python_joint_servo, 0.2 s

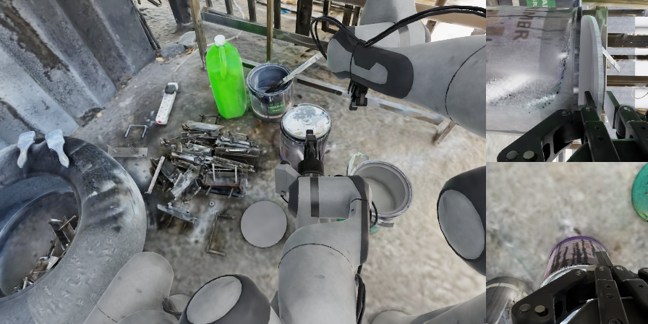R joints 26 8 -17 -110 4 119 -80, 582 -204 268, -1 1 -100, -100 6 1, 0. L joints 67 -49 -114 -127 109 146 -86, 533 -81 194, 100 -2 -9, 9 0 100, 17. Camera 5 -1 935, 50 14 -86, 8 -99 -12
right.servo_j([0.447, 0.147, -0.294, -1.920, 0.063, 2.073, -1.401])
right.gripper.move(0.000)
left.servo_j([1.168, -0.857, -1.994, -2.211, 1.906, 2.552, -1.501])
left.gripper.move(0.017)

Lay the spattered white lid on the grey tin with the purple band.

right.servo_j([0.499, 0.246, -0.245, -1.841, 0.069, 2.095, -1.276])
left.servo_j([1.019, -0.781, -1.929, -2.328, 1.844, 2.539, -1.435])
